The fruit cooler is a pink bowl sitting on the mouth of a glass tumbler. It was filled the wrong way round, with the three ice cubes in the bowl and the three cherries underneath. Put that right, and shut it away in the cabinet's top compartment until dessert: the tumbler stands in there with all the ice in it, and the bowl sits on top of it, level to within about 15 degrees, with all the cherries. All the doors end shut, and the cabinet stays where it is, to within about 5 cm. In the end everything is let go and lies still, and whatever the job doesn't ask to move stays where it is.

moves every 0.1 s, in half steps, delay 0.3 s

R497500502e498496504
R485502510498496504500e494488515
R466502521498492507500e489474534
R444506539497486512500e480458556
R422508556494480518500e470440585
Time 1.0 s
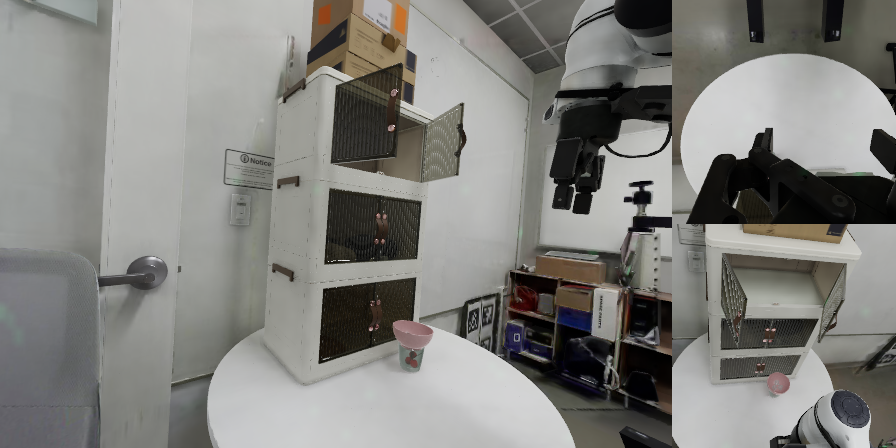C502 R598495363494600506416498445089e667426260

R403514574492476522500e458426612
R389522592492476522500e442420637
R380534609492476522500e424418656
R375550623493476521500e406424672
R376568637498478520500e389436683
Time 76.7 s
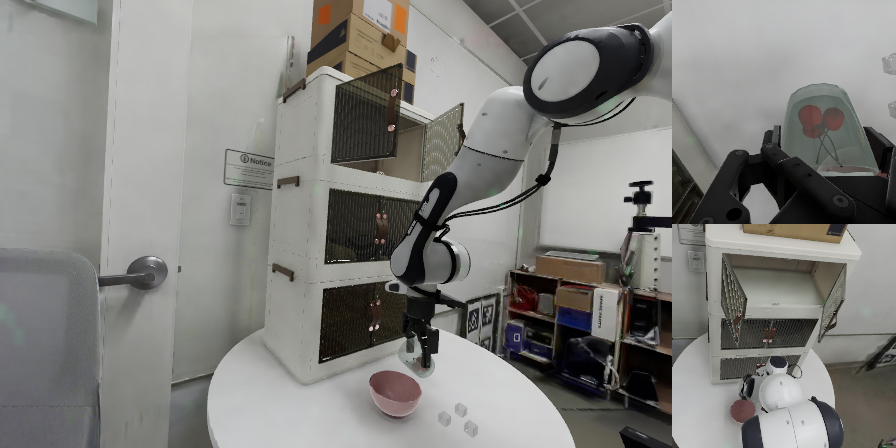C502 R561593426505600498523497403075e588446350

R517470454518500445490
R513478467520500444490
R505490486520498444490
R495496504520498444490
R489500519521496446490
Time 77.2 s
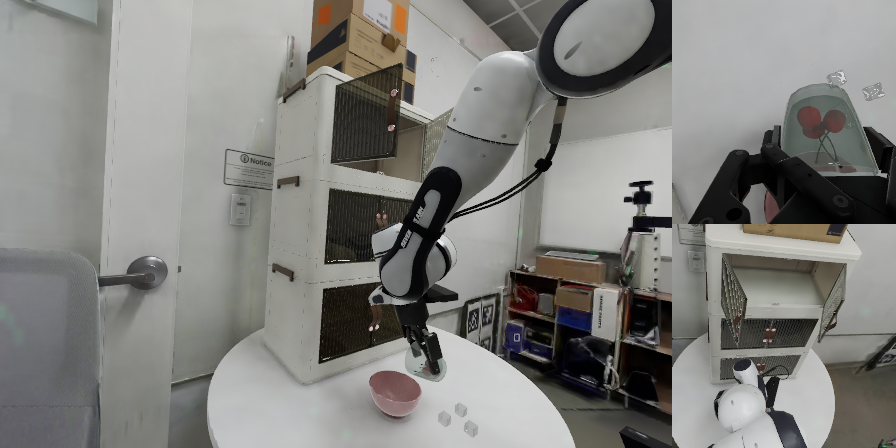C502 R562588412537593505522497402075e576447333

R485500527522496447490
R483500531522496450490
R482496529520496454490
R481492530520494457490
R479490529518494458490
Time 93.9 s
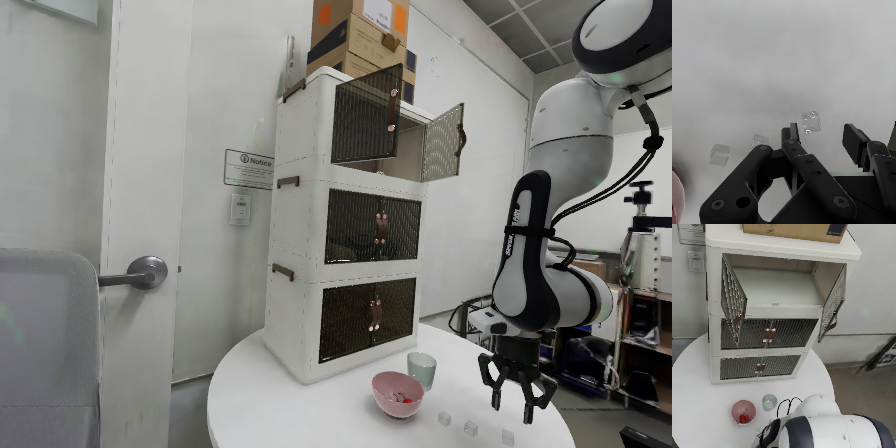C502 R598598389500600500573500432047e609432353

hold
R496506508500498500500
R495510514500494500500
R497520512500490500500
R497530510500484500500
R501540507500482500500
R499548506500480500500
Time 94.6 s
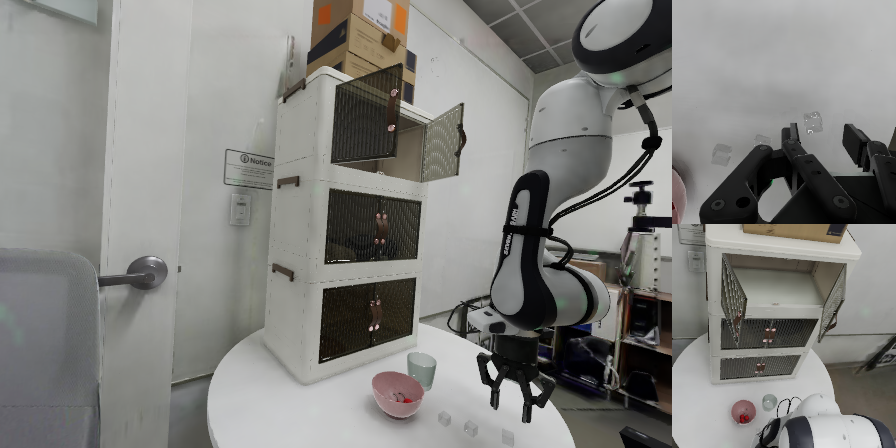C502 R598598390500600500574500433047e609432353

R498548507503484500500
R496546508503488500500
R492544506504492502500
R492540506504496502500
R492536506505496503500
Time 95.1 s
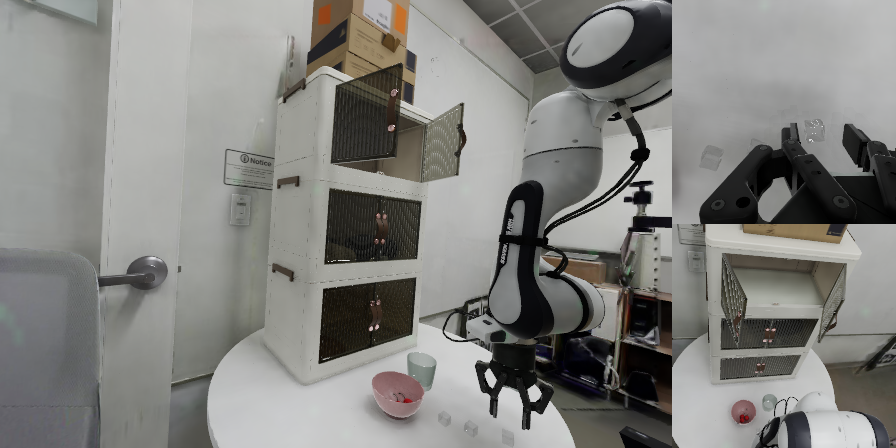C502 R598603390501600498580498440047e608436356

R492534506505498503500
R492528506505498503500
R494522505505498503500
R492516506505498503500
R491512505505498503500
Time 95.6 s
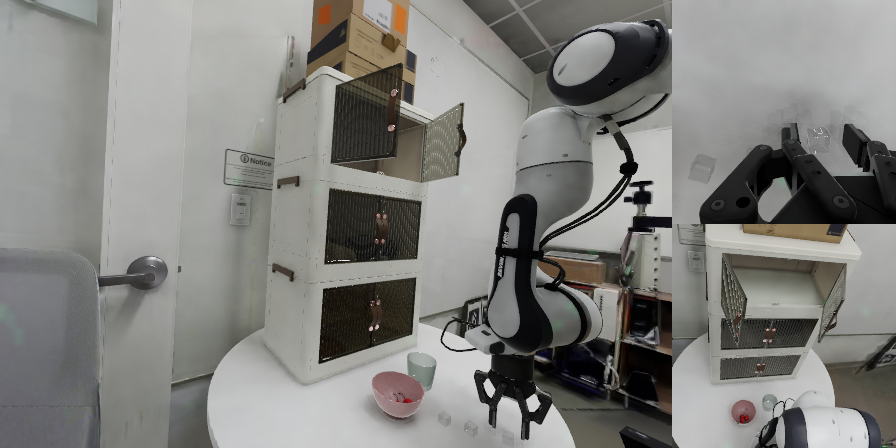C502 R598608390502600498581497441047e606440360

R494510499504498505500
R496510495
R499508493502498503460
R501506494504500502460
R498504494504500502460
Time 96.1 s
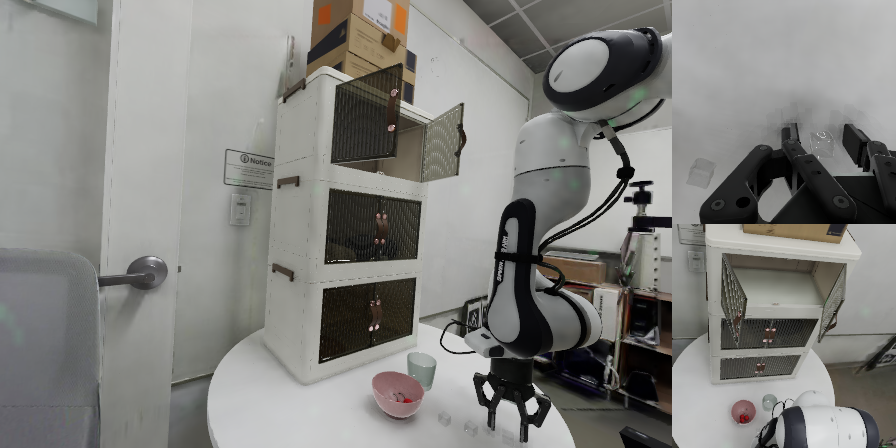C502 R598609391501600499581498442047e606442361

R498502494503500500467
R498502494501500502477
R498502494501500502479
R498502494501500502479
R498502494501500502479
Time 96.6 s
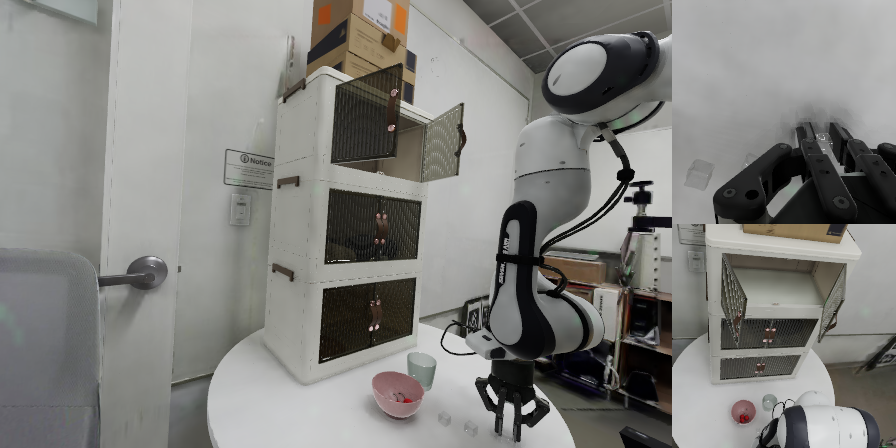C502 R598610391501600499581499442021e607443362

R498502494
R498502494
R498502494
R499502496
R501498492
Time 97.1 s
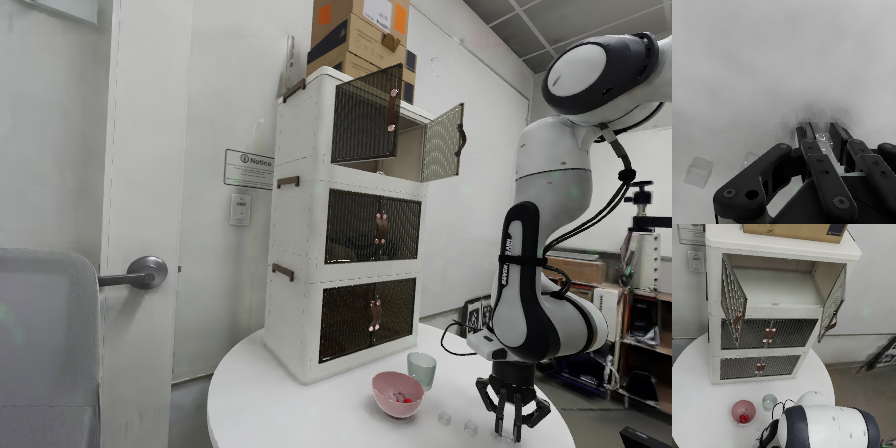C502 R598610390500600500582500443021e607443362

R505494486
R506474488
R507456489
R504422492
R502392499
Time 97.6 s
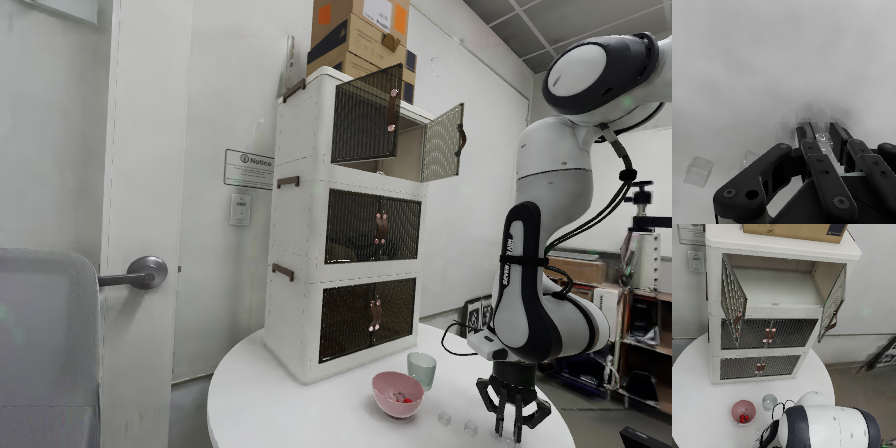C502 R598610390500600500582500442021e607442362

R500376500
R503368498
R503386500
R501408502
R503438500
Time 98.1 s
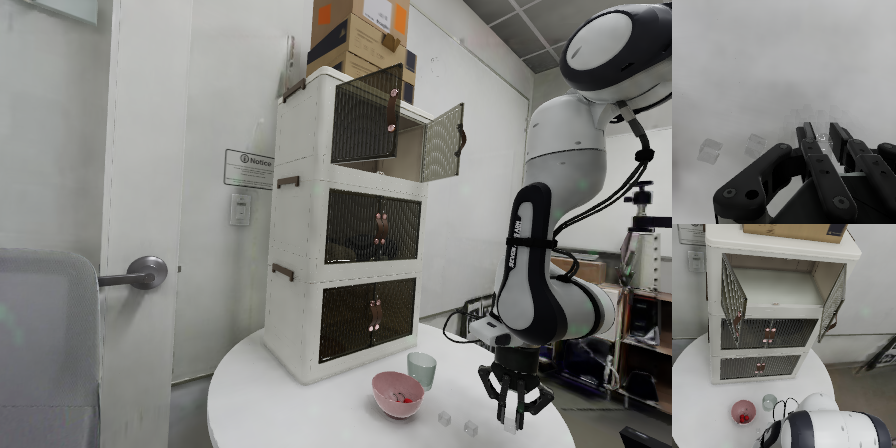C502 R598600389499600501582501442021e610435356

R504460499
R506474498
R506482498
R504482499
R503482498
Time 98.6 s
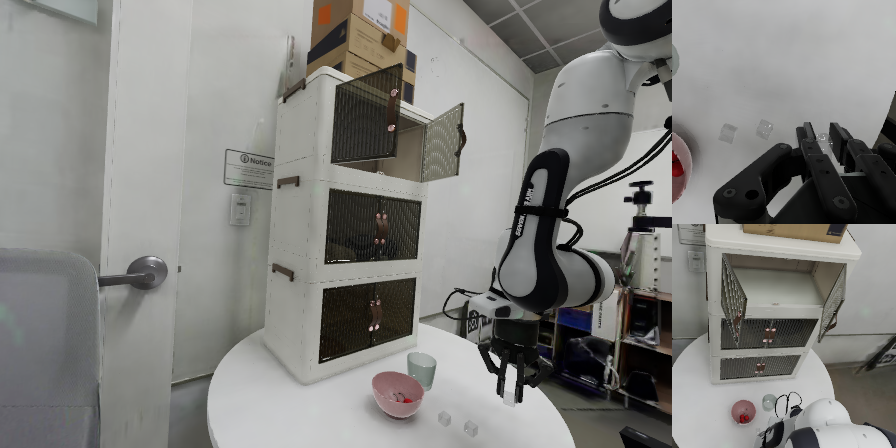C502 R597589390499600501582501443021e613425346

R500482500
R498484501
R500490500
R502496499
hold
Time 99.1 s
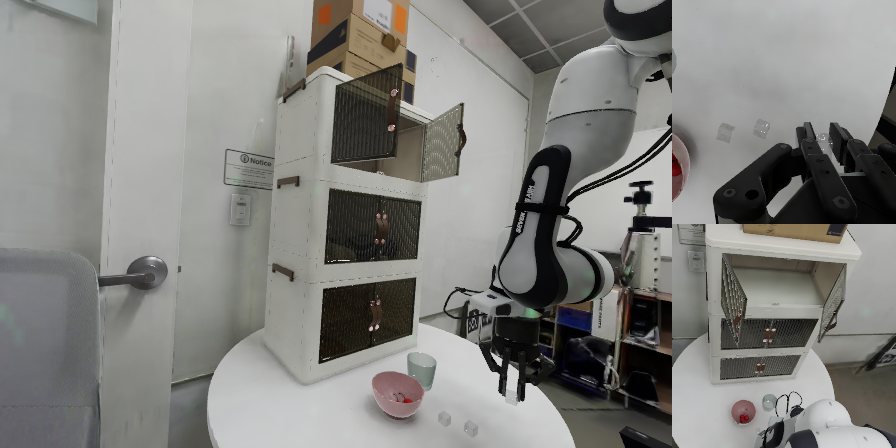C502 R598588390500600500582500442021e613424344

R502504499
R500504500
hold
R500504503
R500504503
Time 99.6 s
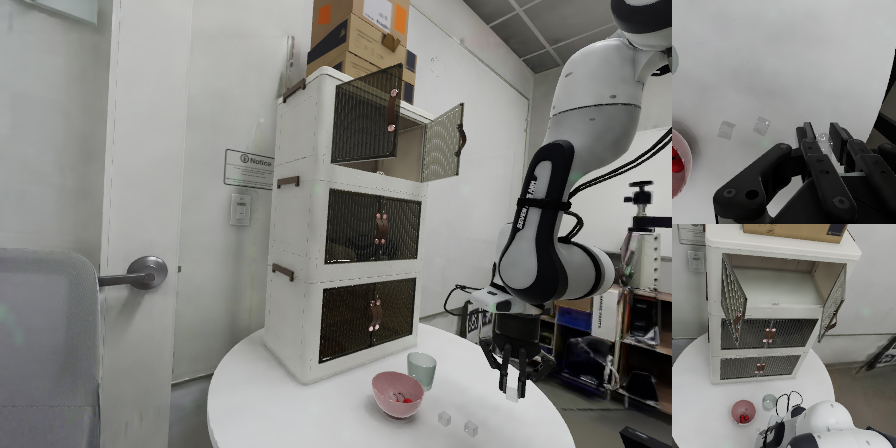C502 R598586390500600500582500442021e614423343

R500504503
R500504503
R500504503
R490504513500502500490
R481504525500504500490
R464504548500510500490
R448504566500516500490
R438508579499518498490
R434510585499520498490
R439514578499518498490
R439516578499520498490
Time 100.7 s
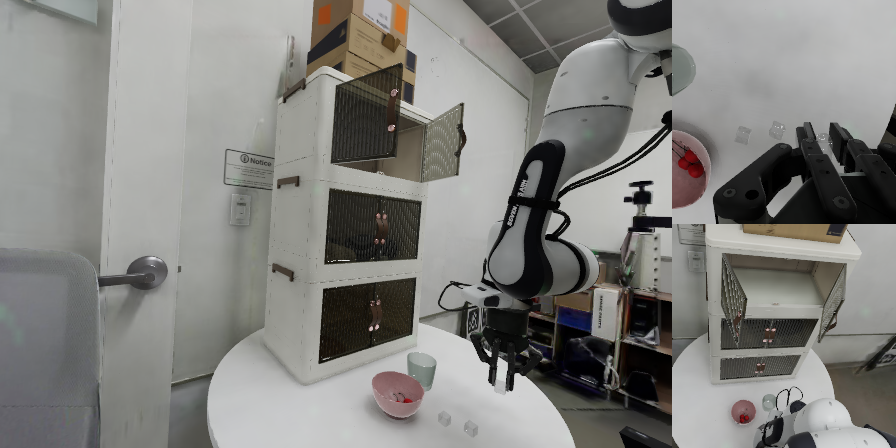C502 R594585395499600500579501439021e612424344

R440516580499520498490
R444516574499520498490
R442514578499520498490
R439514581497520500490
R441514577497520500490
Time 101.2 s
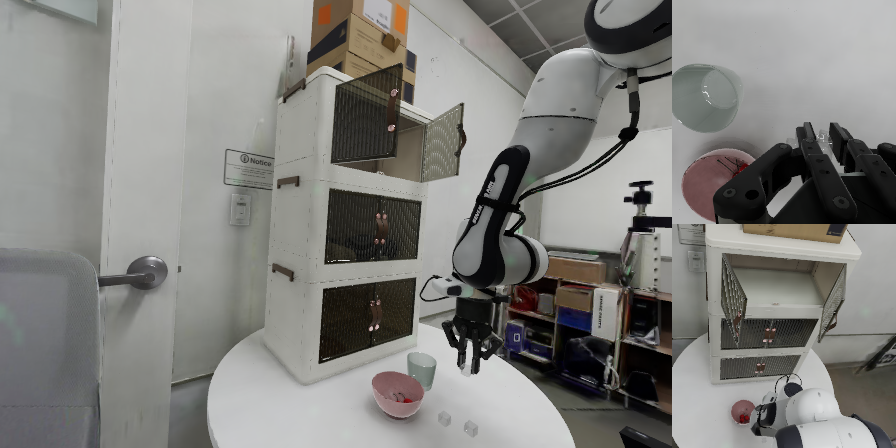C502 R583585408500600501572501430021e607428346

R439516581497520500490
R437520582499520498490
R449520568499516498490
R451528561499512498490
R453534554499510498490
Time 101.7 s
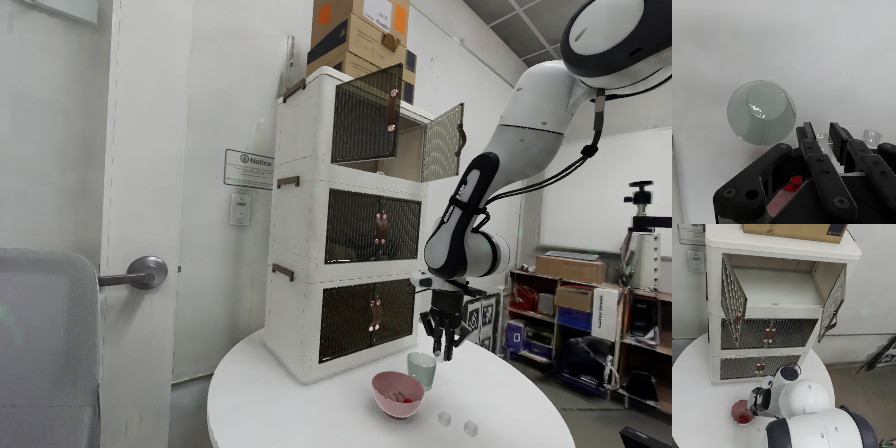C502 R573585421499600501563501422021e602434350

R465542546497508500490
R471550538497506500490
R483556526
R488556517
R491546512
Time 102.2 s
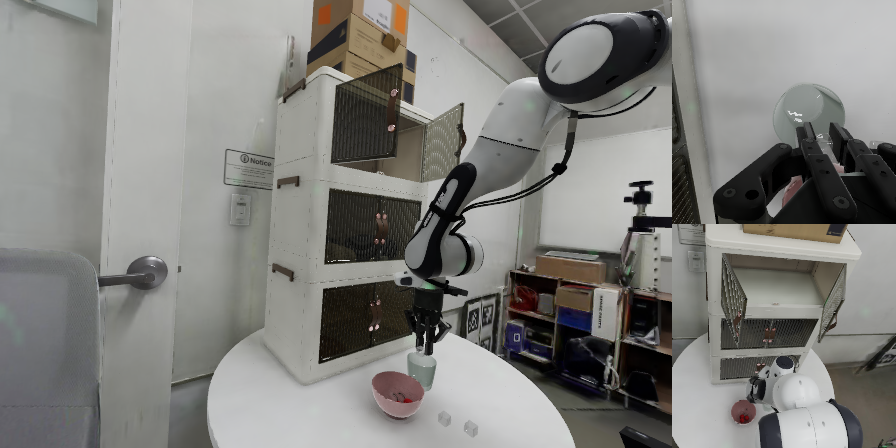C502 R565588431500600501558501419021e597441354

R490540510
R490534510
R490530510
R490528510
R490526510
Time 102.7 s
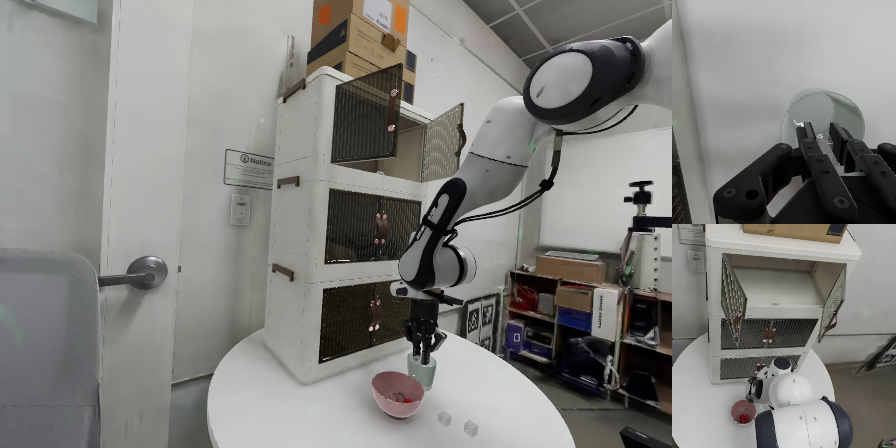C502 R564595432501600500558499418021e594448357

R490522510
R490518510
R494514505
R497512500
R499510498
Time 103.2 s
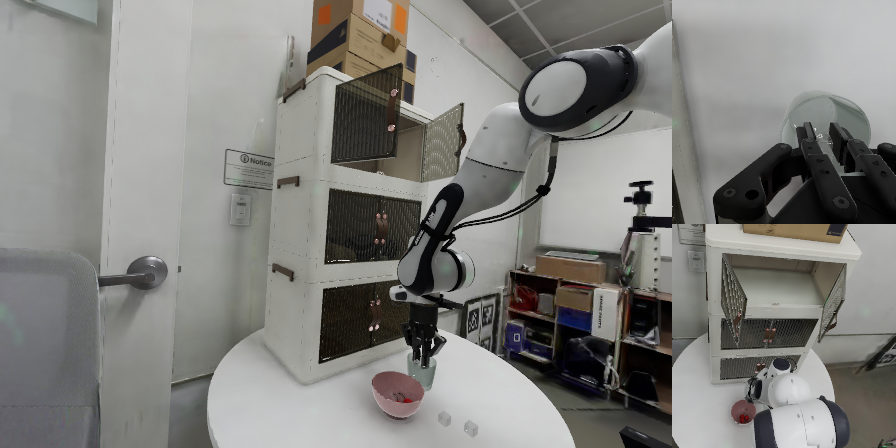C502 R565598432502600499558498418021e593450358

R499508498502500503514
R499508498502500503507
R499506498502500503507
R499506498
R500506497
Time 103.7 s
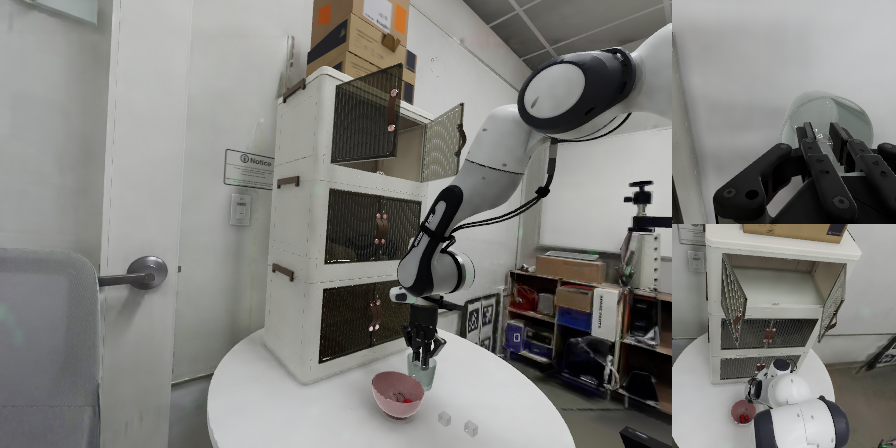C502 R564599432501600499557498418025e593450358

R500506497
R500504497
hold
hold
hold
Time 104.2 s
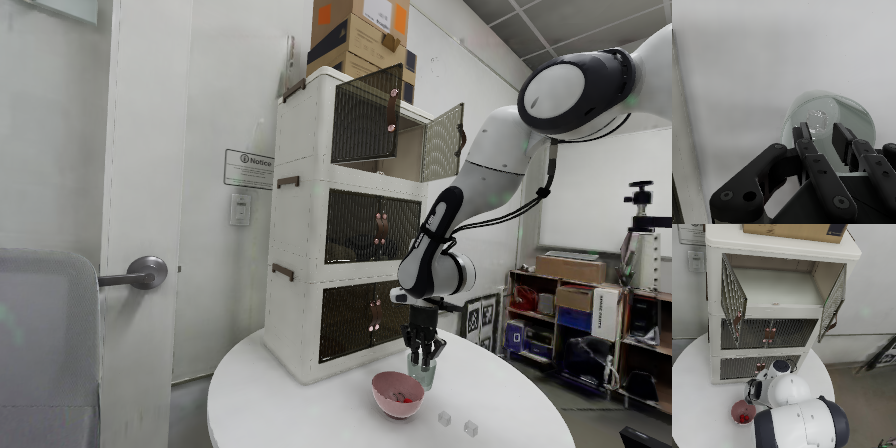C502 R564599432501600500557500418028e593450359

hold
hold
hold
hold
R505496496
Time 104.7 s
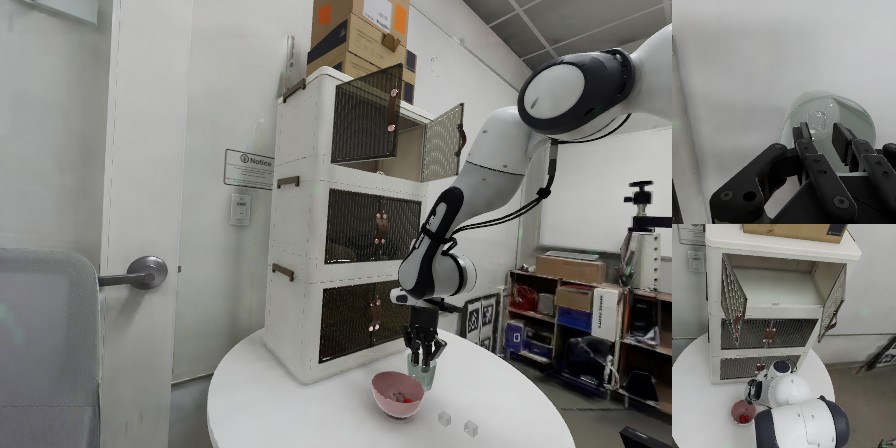C502 R564600432500600500557500418028e594450359

R510492490
R510482490
R508472491
R504452492
R505438493
R507430479
R511428466
